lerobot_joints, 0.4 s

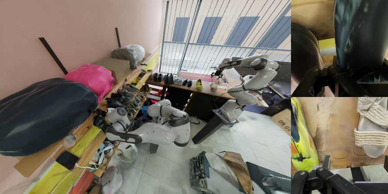R joints -79 18 60 -116 -19 124 -151, 539 -693 216, 0 0 -100, -64 -77 0, 89. L joints 20 -63 85 -146 90 152 -12, -26 1025 260, 24 66 -71, -83 52 20, 69. Camera -481 698 968, 72 -13 -69, -18 -98 0
{"right_j1.pos": -78.9, "right_j2.pos": 18.2, "right_j3.pos": 60.3, "right_j4.pos": -115.9, "right_j5.pos": -18.7, "right_j6.pos": 123.7, "right_j7.pos": -150.7, "right_grip.pos": 100, "left_j1.pos": 20.2, "left_j2.pos": -63.1, "left_j3.pos": 84.7, "left_j4.pos": -145.6, "left_j5.pos": 90.2, "left_j6.pos": 151.6, "left_j7.pos": -12.0, "left_grip.pos": 77}

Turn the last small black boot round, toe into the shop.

{"right_j1.pos": -78.9, "right_j2.pos": 18.2, "right_j3.pos": 60.3, "right_j4.pos": -115.9, "right_j5.pos": -18.7, "right_j6.pos": 123.7, "right_j7.pos": -150.7, "right_grip.pos": 100, "left_j1.pos": 4.5, "left_j2.pos": -63.1, "left_j3.pos": 93.4, "left_j4.pos": -134.5, "left_j5.pos": 102.9, "left_j6.pos": 155.3, "left_j7.pos": -24.9, "left_grip.pos": 33}
